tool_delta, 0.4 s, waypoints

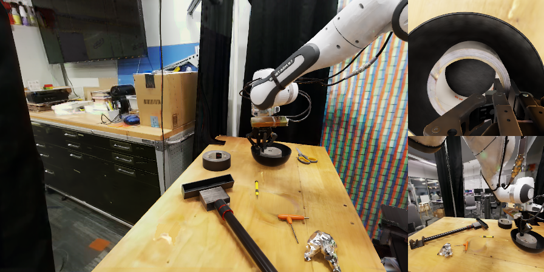R 234 367 838, 1 100 1, -100 1 7, 12. Camera 420, -1 32 95, 100 4 0

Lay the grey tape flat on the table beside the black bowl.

R497503425499500500489
